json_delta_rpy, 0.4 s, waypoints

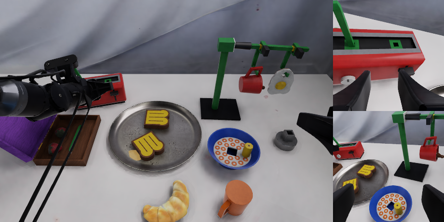R 268 -253 242, 82 47 -33, 41 -88 -24, 75. L 525 207 109, 84 -7 -53, 5 -98 20, 30. Camera 17 -5 497, 73 0 -68, -1 -100 -1

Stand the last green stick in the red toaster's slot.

{"right": {"position": {"x": 0.0, "y": -0.1, "z": -0.1}, "rotation": {"roll": 0.1, "pitch": 0.1, "yaw": 0.0}, "grip": 0.76}, "left": {"position": {"x": -89.2, "y": 27.6, "z": -36.5}, "rotation": {"roll": 5.5, "pitch": 30.3, "yaw": -8.0}, "grip": 0.31}}
